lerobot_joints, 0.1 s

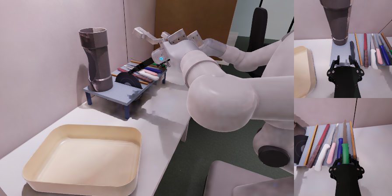R joints 48 34 -36 -89 91 49 -56, 636 -236 147, 77 0 -64, -7 -99 -8, 26. L joints -90 27 87 -87 -121 22 63, 638 75 226, 82 -4 -58, -5 -100 -1, 37. Camera 257 703 541, 38 -76 -54, -89 -45 0
{"right_j1.pos": 47.9, "right_j2.pos": 34.3, "right_j3.pos": -35.9, "right_j4.pos": -89.5, "right_j5.pos": 90.9, "right_j6.pos": 49.0, "right_j7.pos": -56.3, "right_grip.pos": 37, "left_j1.pos": -90.1, "left_j2.pos": 26.5, "left_j3.pos": 86.6, "left_j4.pos": -86.7, "left_j5.pos": -121.1, "left_j6.pos": 22.4, "left_j7.pos": 63.4, "left_grip.pos": 53}

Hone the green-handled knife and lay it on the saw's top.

{"right_j1.pos": 49.9, "right_j2.pos": 33.8, "right_j3.pos": -37.6, "right_j4.pos": -85.8, "right_j5.pos": 88.8, "right_j6.pos": 50.2, "right_j7.pos": -54.3, "right_grip.pos": 0, "left_j1.pos": -91.2, "left_j2.pos": 26.5, "left_j3.pos": 88.2, "left_j4.pos": -86.7, "left_j5.pos": -122.2, "left_j6.pos": 21.4, "left_j7.pos": 62.8, "left_grip.pos": 55}
